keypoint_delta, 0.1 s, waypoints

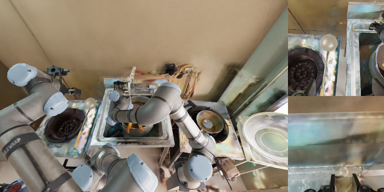R -210 848 809, 2 62 79, 100 0 -3, 30. L -416 524 459, -6 88 47, 100 2 8, 88. Camera 951, 0 76 65, 100 1 0

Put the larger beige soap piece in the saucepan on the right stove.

R498494497528500499468500501
